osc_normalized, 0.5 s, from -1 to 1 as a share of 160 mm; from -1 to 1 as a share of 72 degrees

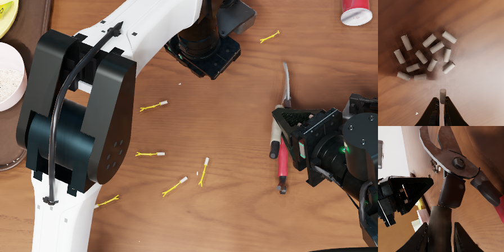R 310 -38 72, 64 65 -41, -42 -15 -90, 20. L 412 79 35, 3 -2 -100, -61 -79 0, 4. Camera -8 -1 868, 36 11 -93, 6 -99 -10

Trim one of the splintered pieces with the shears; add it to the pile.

[0.001, -0.006, -0.031, -0.065, -0.052, 0.027, 1.00, -0.002, -0.005, 0.003, -0.003, -0.003, -0.001, 0.59]
